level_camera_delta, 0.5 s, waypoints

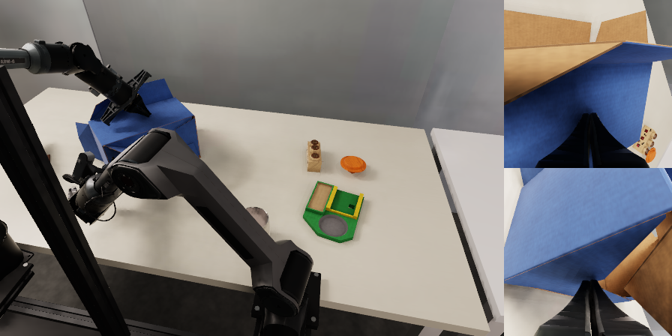R -299 558 676, 7 32 94, 48 -84 25, 0. L -277 473 794, 44 81 38, 64 -58 50, 0. Camera 630, 1 64 77, 100 -1 0

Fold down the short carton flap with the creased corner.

R523501454491505505500 L502510494496502502500
